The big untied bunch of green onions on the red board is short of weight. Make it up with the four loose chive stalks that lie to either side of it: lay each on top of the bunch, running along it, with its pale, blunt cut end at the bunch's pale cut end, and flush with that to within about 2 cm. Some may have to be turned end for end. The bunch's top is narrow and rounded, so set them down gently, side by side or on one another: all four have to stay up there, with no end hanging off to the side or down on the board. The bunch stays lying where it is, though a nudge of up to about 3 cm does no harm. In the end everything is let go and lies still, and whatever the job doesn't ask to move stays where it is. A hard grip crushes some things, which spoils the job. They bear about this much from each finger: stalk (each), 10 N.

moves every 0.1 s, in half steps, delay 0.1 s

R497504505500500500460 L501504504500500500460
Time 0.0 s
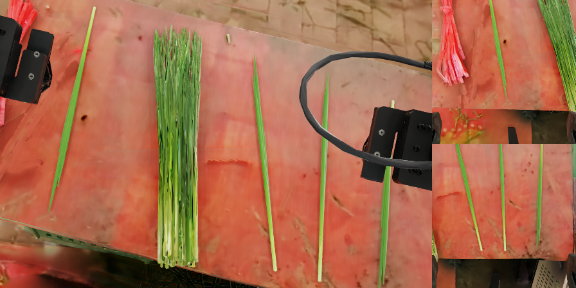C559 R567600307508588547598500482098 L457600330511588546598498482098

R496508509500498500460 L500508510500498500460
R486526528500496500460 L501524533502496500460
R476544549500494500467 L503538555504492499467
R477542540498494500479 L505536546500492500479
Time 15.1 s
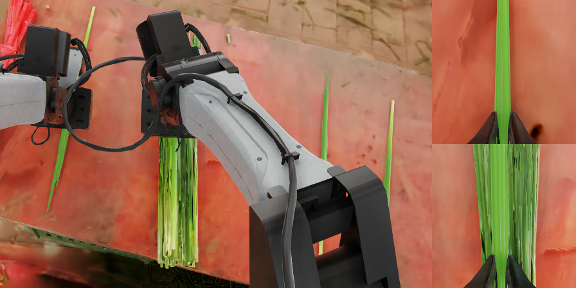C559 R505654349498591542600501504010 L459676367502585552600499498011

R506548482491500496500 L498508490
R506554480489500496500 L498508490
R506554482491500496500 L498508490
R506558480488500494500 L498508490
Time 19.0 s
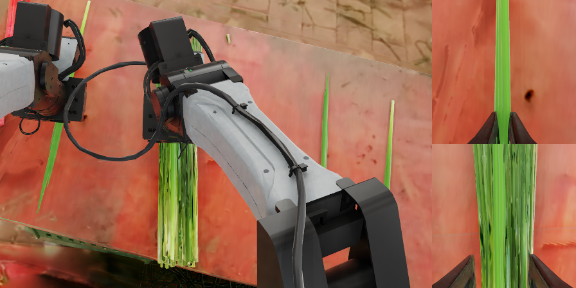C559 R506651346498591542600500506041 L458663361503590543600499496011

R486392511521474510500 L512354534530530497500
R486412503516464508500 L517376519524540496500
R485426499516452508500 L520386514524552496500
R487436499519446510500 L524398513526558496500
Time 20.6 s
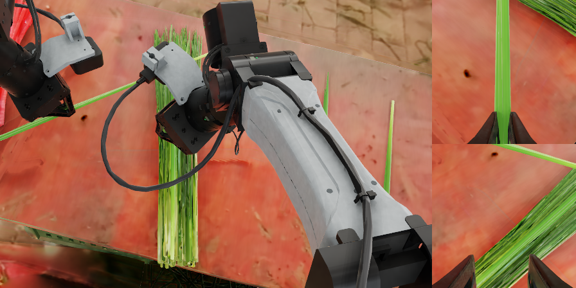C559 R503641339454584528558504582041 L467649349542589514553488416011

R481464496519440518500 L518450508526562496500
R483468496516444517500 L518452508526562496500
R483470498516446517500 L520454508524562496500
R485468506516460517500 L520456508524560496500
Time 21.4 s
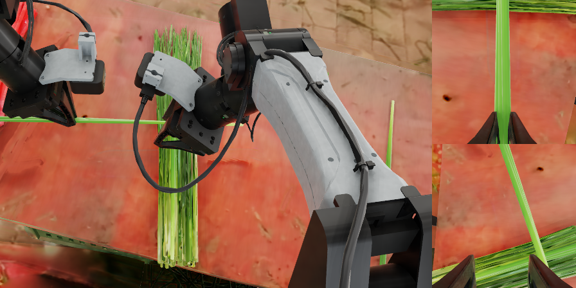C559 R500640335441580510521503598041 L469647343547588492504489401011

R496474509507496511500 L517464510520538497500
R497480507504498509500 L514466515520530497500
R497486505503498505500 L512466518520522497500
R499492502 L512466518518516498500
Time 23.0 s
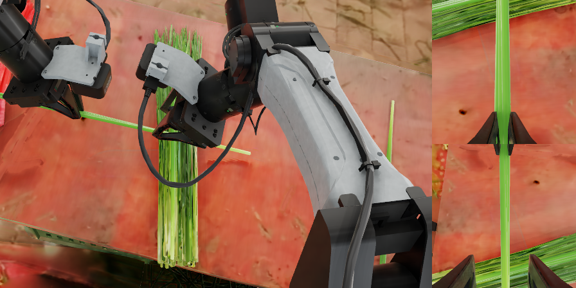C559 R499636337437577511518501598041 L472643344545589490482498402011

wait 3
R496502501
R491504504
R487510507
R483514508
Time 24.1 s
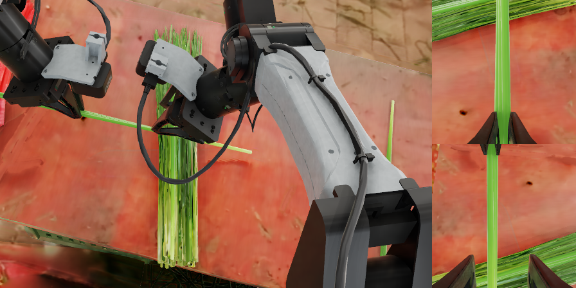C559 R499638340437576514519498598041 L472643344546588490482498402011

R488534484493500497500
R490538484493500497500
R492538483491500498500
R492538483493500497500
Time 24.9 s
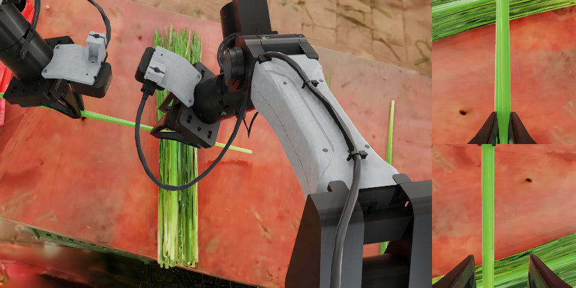C559 R499642341437576514520498598041 L472643344546588490482497402011

R490522484493498497500
R490520484494498499500
R490520484494498499500
R493516487
R496508491
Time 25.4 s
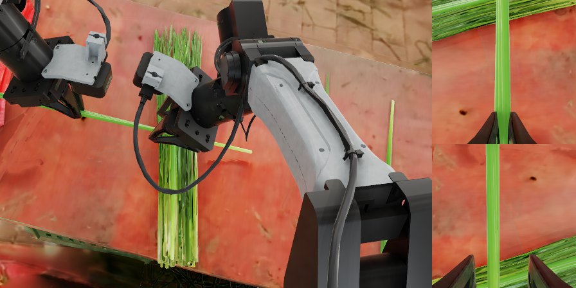C559 R498644339437577512519501598041 L472643344546588490482497402011

R497504497
hold
hold
hold
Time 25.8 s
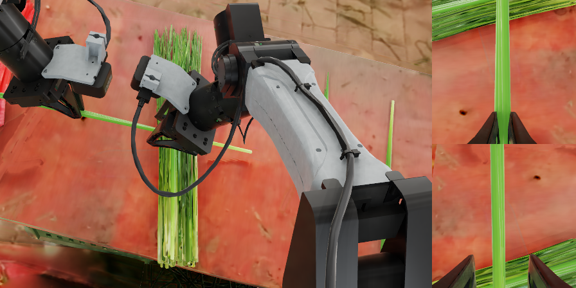C559 R497645338437577512520501598041 L472643344546588490482497402011

hold
R500500500500500500466
R500500500500500500466
R500500500500500500485
hold
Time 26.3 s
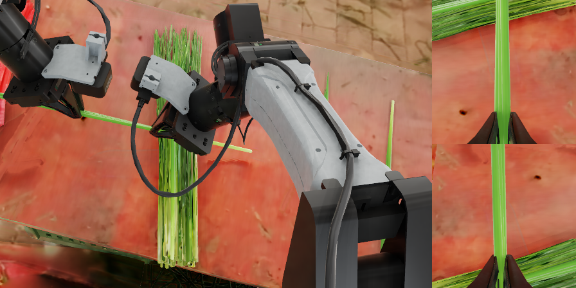C559 R497645338437577511519501598008 L472643344546588490483497402011

hold
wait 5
L500500500500502500524
L500500500500502500524
L500502500500502500512
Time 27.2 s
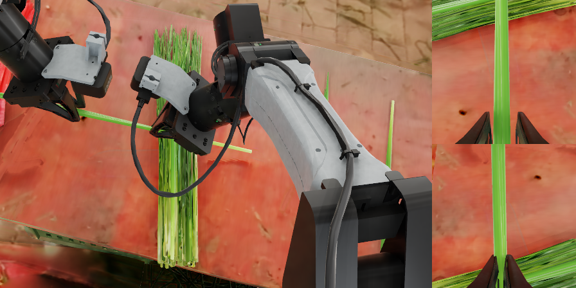C559 R497645338437577511519501598008 L472643343546588489483497402028

hold
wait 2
L498492500504500499500
L498484500506500501500
L500468498512500499500
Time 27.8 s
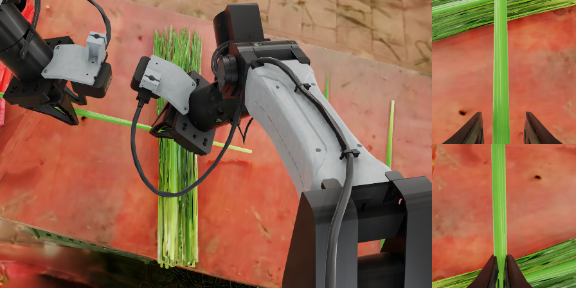C559 R497645338437577511519501598008 L472643343546588489482497402034

L500454498516500500500
R502498500500504500500 L499442496521500501500
R502498500502506500500 L499440494523500501500
R507500494500518498500 L499458494515496501493
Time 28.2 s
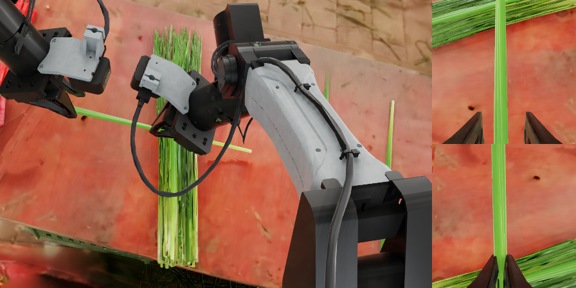C559 R497645339437577512521501598008 L472635343545589498482506402034

R513494493500530498500 L497478497508494500493
R516482490501542498500 L494494499502482500500
R519468492504550499500 L489500498496472499500
R518468490502556500500 L485502497493458497500
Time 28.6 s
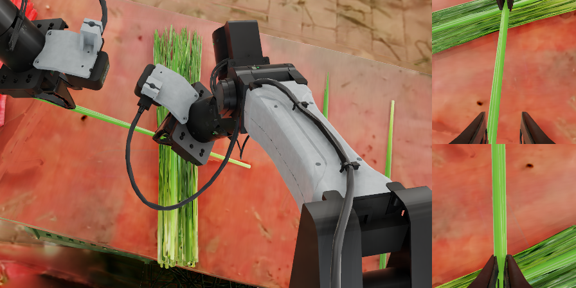C559 R499648338440577521534501594008 L472632343545589502484510402028

R522474489498558499500 L483506496491450496500
R524480490496560499500 L478508495488444494500
R527482494498560499500 L476508495488442494500
R528480496500562498500 L476508495488440494500
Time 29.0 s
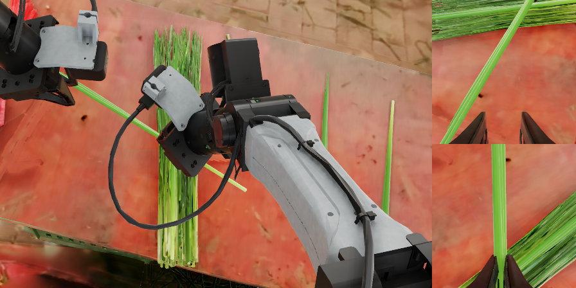C559 R501647336448578535557501582008 L471631344545589511504511401028

R528480496501562498500 L476508495488440494500
R530478497502562500500 L472510494488438494500
R533478499504564499500 L470512495488438494500
R533478499504564499500 L470514495486438495500
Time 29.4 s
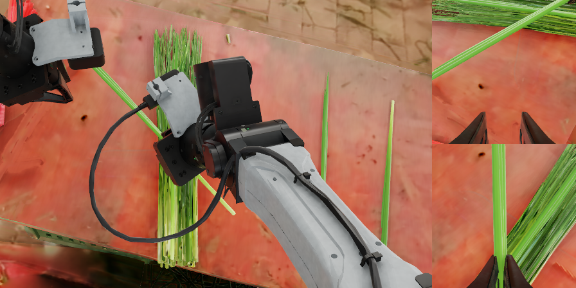C559 R503647334461579546578502563008 L469631346543588522529509405028

R533478499504564499500 L470514495486438495500
R537476500506564499500 L468514495488438494500
R537476502508564498500 L466514496489438496500
R537476500508564498500 L466514496491438496500
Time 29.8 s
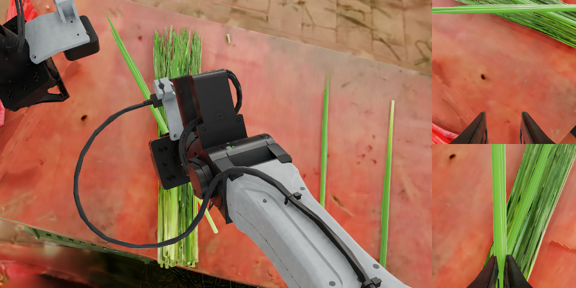C559 R505648333476581554592502539008 L466631346539587531553506415028

R538476497508562498500 L466516496491438496500
R534480498508552498500 L466516494490438494500
R531480503510542498500 L466516496490438494500
R525492502508528498500 L468516495491442496500
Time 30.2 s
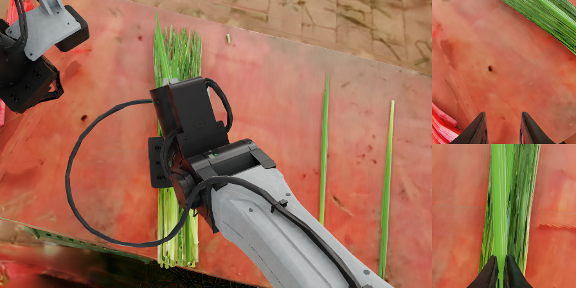C559 R508648332492581558599500513008 L463630347531586540575503434028

R521502501508518498500 L470516495493448497500
R516510500506512499500 L474516496493458497500
R513508501505508497500 L476516495494464499500
R509502502505506497500 L480518494496472499500
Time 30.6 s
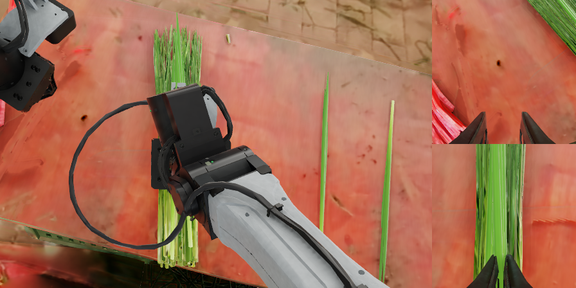C559 R510650332495580560600501506008 L460630348525586544587500450028

R509504502505504497500 L478516495496466499500
R509510502503504497500 L476514495498460499500
R511508502 L478514495498462499500
R509504502 L478516493496460499500
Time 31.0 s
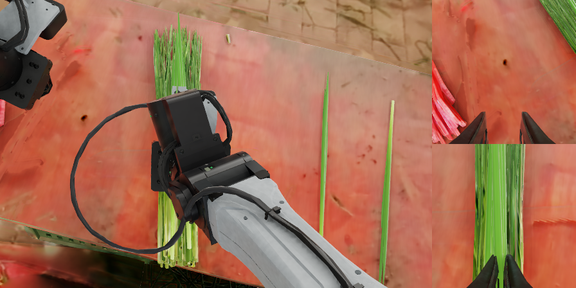C559 R510651332495579561600501506008 L458630348521586547592499461028

R509500502 L478516495496458499500
R509498502 L479516497496464501500
R509498502503502495500 L480516494498470500500
R509498502503502495500 L484516493498478500500
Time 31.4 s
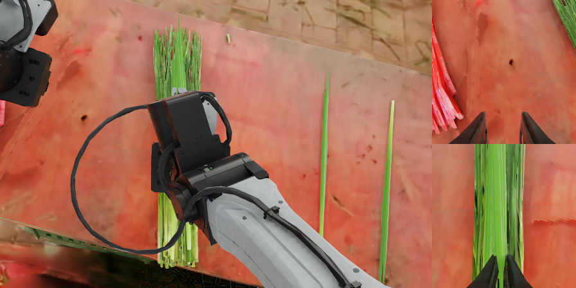C559 R510652332496580560600501506008 L456631349514586549597498476028

R509498502 L486514493497484503500
R507498503 L488514494499490502500
R504498501 L488514494499492502500
L490514494499492502500
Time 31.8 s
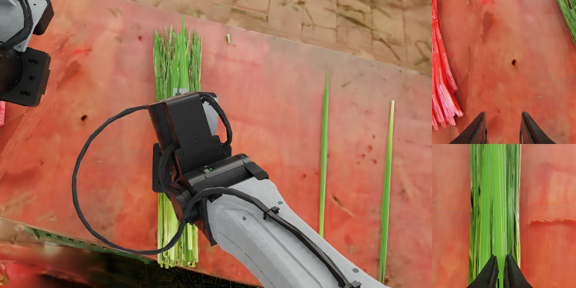C559 R511652332497579561600500505008 L456631348513586550598498479028

L490510494499492502500
L493506497
L496502499
hold
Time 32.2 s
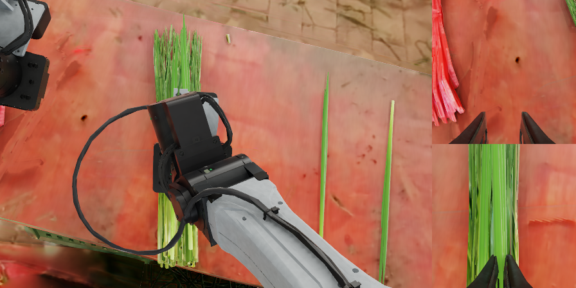C559 R511652332498579561600499505008 L454632348510586549598498483028

hold
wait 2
R500502500
R498506500
R498518500
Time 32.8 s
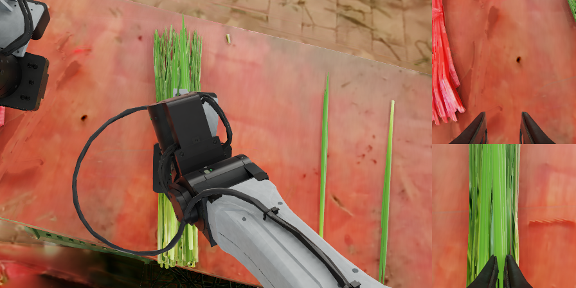C559 R511652332498579561600499505008 L454632348510586549599499483028

R498526500
R499530496
R501532496
R499530496
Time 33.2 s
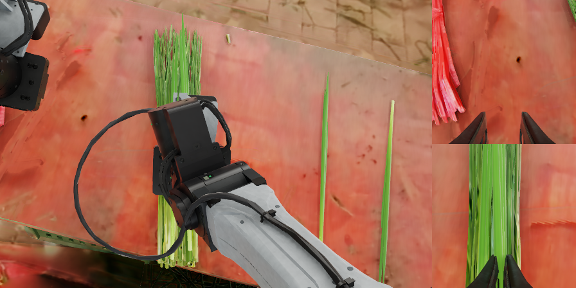C559 R511655333497578563600500505008 L454632348510586549599499483028

R500528498
R500530498
R500526498
R499524496
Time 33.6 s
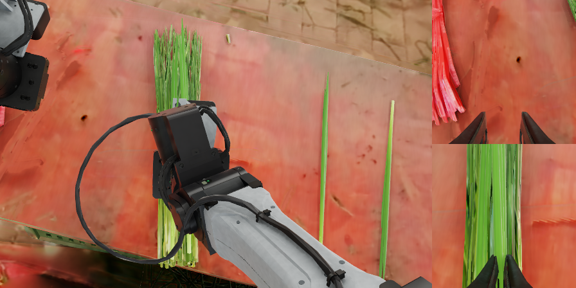C559 R511657333497578563600500505008 L454632348510586549599499483028

R500522498
R500518498
R499516496
R500512498
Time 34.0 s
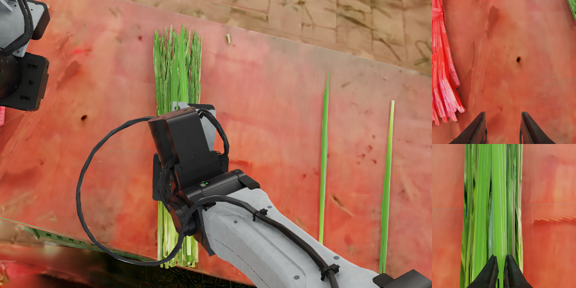C559 R511659333497578563600500505008 L454632348510586549599499483028

R500512498
R500512498
R500512498
R500510498
R498506499
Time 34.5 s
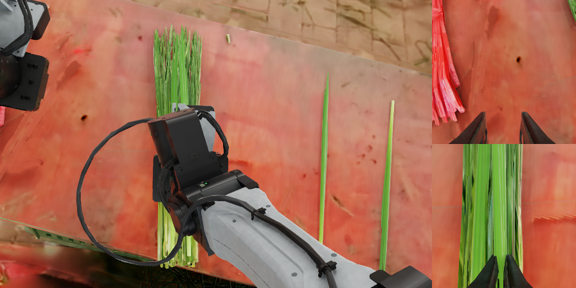C559 R511660332497579562600499505008 L454632348510586549599499483028

R498502499
hold
hold
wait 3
R500500502500502500510 L504500499500504500515
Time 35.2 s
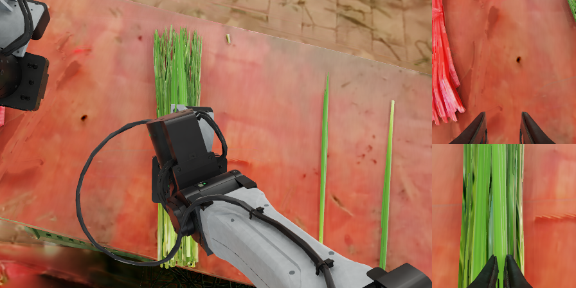C559 R511660332497579561600499505008 L454632348510586549599499483028

R500500502500502500510 L506500501500506500515
R500492502502502501506 L520500497502520500508
R499484502505502503500 L534500496502532500500
R499466504510500506500 L550500493504544499500
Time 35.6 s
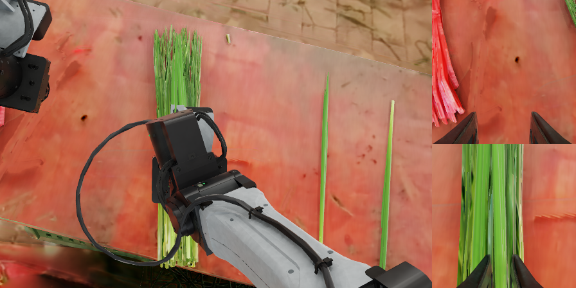C559 R511661332498579561600499505017 L456632348513586549597499477042

R497450507514500507500 L558500493505550497500
R497428507519500512500 L561500490505554497500
R497412507524500513500 L563498489505556497500
R505430505519502510509 L565500489505558497500
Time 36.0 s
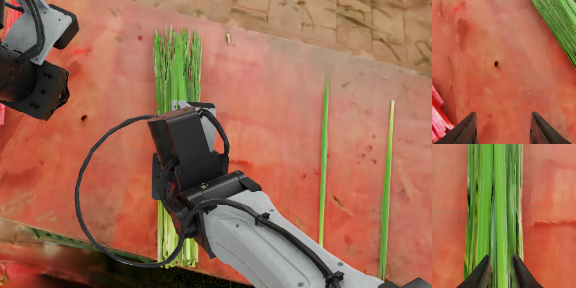C559 R510655333496576565600501505017 L463632347524585547590499457042

R515454503510502506509 L565500489503558495500
R545474500501504504505 L561502488501556496500
R569478496499506502500 L558502495501554496500
R567476499 L546498502503542495500
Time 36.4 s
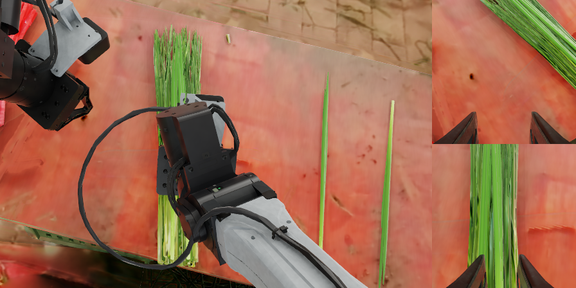C559 R514651333496573568600503503026 L473633344537584540575498434042

R567480495499502502500 L544492504505540495500
R570486490494500501500 L542490505504538493500
R580488490494500501500 L546492504503540493500
R580484492497500503500 L546494504503540493500
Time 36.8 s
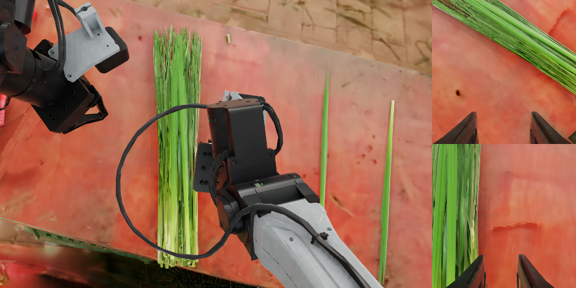C559 R527650333501576565600502496026 L479633343546582533561498421042

R578486492497498503500 L546494504503540493500
R576486492497498503500 L546492504503540493500
R574484493499498502500 L546492502504540493500
R575480495499496504500 L546492502504540493500
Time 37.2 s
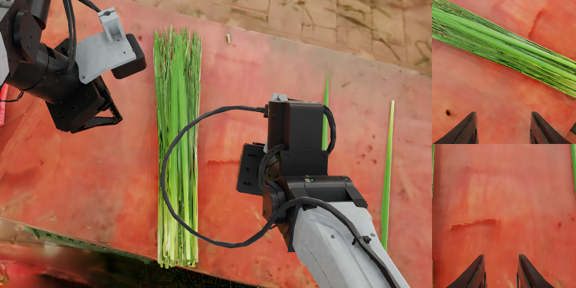C559 R543651331506579561599501489026 L485633341553581524545497411042

R574476499501496504500 L546492502503540493500
R575470503503496503500 L546494504502540491500
R575466511502496501500 L546494504502540491500
R577468513502496501500 L546494502502538491500
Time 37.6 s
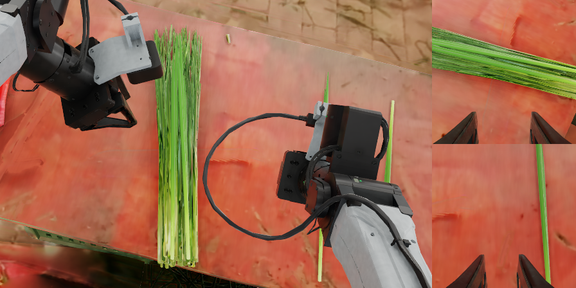C559 R559651328509582556599501484026 L492633340558580512525496403042

R579474512500496502500 L546494502502538491500
R578478508500496502500 L546494502502538491500
R578476510500498502500 L546496504502540491500
R580476510502498501500 L544496504502538491500
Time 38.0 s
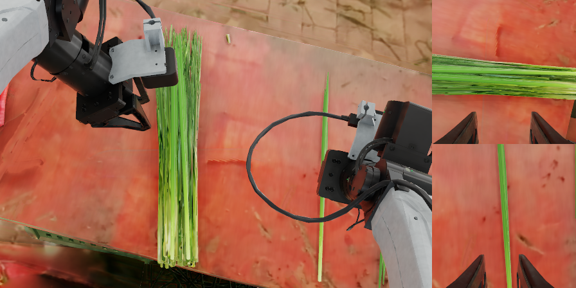C559 R571651327510585552598500480026 L497632339561579502509496401042

R583476511502498501500 L544496502502538489500
R584476509502498501500 L542496503502536489500
R582482510500498500500 L536496504502528491500
R584486509502498500500 L530498505502522491500
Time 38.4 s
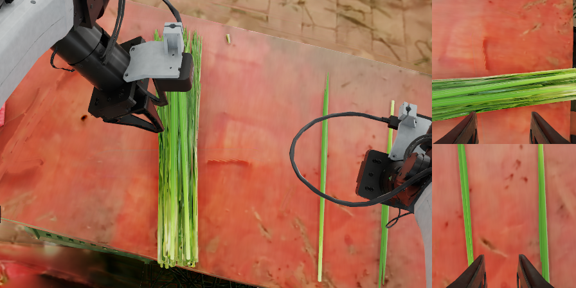C559 R587651326512587548597500475026 L503632338563578491489497401042

R574490509502498500500 L521498503501516494500
R558510509 L517506504499512494500
R540524511504494501500 L514512505497508495500
R529530512505494503500 L512514506495504495500
